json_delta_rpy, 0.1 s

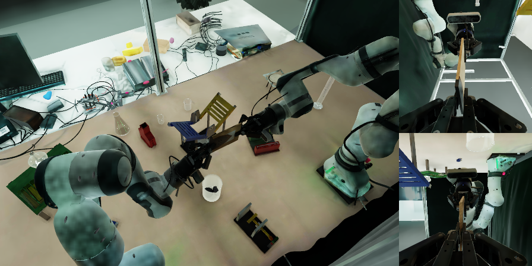R 272 -51 337, -2 100 0, -100 -2 0, 5. L 272 69 341, 1 -83 55, 100 2 0, 12. Camera -189 381 1154, 52 -29 -80, -49 -87 0

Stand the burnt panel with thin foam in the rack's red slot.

{"right": {"grip": 0.00}, "left": {"position": {"x": 0.4, "y": -0.2, "z": 0.5}, "grip": 0.00}}
